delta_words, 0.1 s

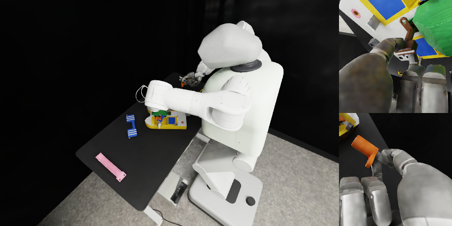R 101 757 1033, -94 14 -32, -15 -99 1, 8, tips -40 -87 192, -40 -102 193, -24 -79 96, -4 -83 91, 16 -88 80. L 2 836 806, 27 96 1, -7 1 100, 16, tips -41 82 194, -41 104 193, -25 76 100, -5 79 94, 14 83 85. Camera 935, 0 74 67, 100 0 0

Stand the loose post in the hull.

R right 1 up 9 near 3 tipnear 3 cw 2 tipleft 3 close 8t500500500r500500500l500500500 L right 0 open 1i500500500r500500500
